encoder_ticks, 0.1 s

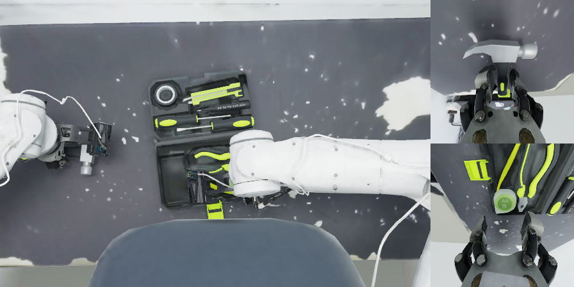R joints -10 -58 -17 -109 -28 -9 74, 284 -82 88, -1 1 -100, 100 9 -1, 76. L joints 32 -33 -11 -93 55 -52 -51, 367 319 68, 0 0 -100, -100 9 0, 29. Camera 183 -12 1067, 19 -1 -98, -4 -100 0
1937,1383,1856,809,1732,1940,2884,76,2409,1672,1923,991,2669,1460,1467,29

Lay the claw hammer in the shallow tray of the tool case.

1969,1379,1835,802,1748,1946,2876,76,2359,1677,1988,990,2663,1480,1491,0
